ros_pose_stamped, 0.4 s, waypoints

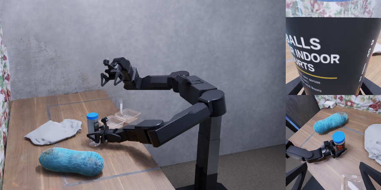R 593 -166 318, 56 60 -57, 60 -77 -23, 94. L 729 -69 69, 84 -55 -3, -55 -84 -1, 60. Base. Camera 992 1547 888, -31 -89 -34, -94 33 0
right_pose: {position: {x: 0.5929, y: -0.1657, z: 0.3176}, orientation: {x: -0.853, y: -0.238, z: -0.395, w: 0.243}}
right_gripper: {position: 0.0943}
left_pose: {position: {x: 0.7294, y: -0.0694, z: 0.0688}, orientation: {x: 0.686, y: -0.207, z: 0.670, w: 0.196}}
left_gripper: {position: 0.0598}
base: {forward: 0.0000, left: 0.0000, turn_left: 0.000}

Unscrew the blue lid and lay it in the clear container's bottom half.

right_pose: {position: {x: 0.6004, y: -0.1403, z: 0.3149}, orientation: {x: -0.848, y: -0.254, z: -0.380, w: 0.267}}
right_gripper: {position: 0.0944}
left_pose: {position: {x: 0.7276, y: -0.0490, z: 0.0988}, orientation: {x: 0.665, y: -0.273, z: 0.681, w: 0.135}}
left_gripper: {position: 0.0186}
base: {forward: 0.0000, left: 0.0000, turn_left: -0.001}
